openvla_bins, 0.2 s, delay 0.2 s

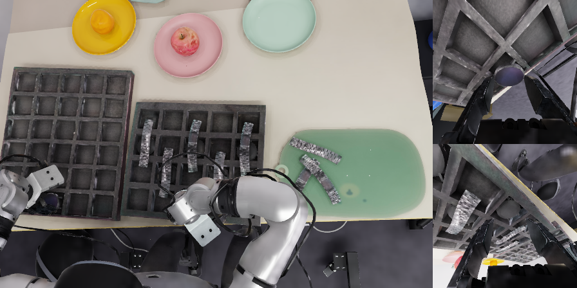R -65 135 815, -4 12 99, -79 60 -10, 56. L -417 146 879, 10 35 93, 62 71 -33, 49. Camera 867, -16 -22 -96

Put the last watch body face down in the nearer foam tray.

130 123 122 119 107 140 203 146 122 119 132 155 132 116
